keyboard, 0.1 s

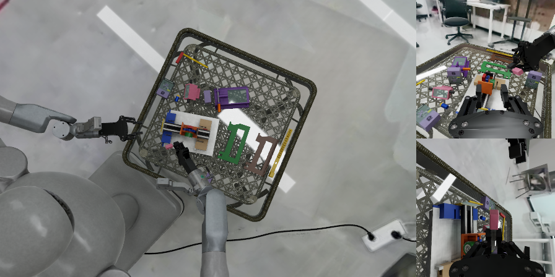R -116 1319 107, -49 40 77, 16 -83 53, 7. L -250 1278 167, 99 11 6, 7 -3 -100, 30. Camera 1491, 0 99 10, 100 0 0

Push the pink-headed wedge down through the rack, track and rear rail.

R> d2 r4 w2 i1 e3 j2 x7 L> d10 r1 s10 k1 q3 l3
